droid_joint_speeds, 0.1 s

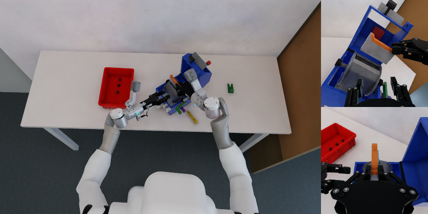R joints 39 13 -26 -91 19 58 15, 607 -29 231, 69 51 -51, 60 -80 1, 12. L joints -25 22 23 -78 -56 28 -27, 573 38 175, 58 -80 -14, -61 -55 57, 55. Camera 30 42 1267, 40 1 -92, 5 -100 1

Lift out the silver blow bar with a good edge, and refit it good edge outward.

[0.01, 0.00, -0.01, -0.04, -0.01, 0.02, -0.01, 1.00, 0.00, -0.41, -0.48, 0.17, -0.88, 0.69, 0.51, 0.22]
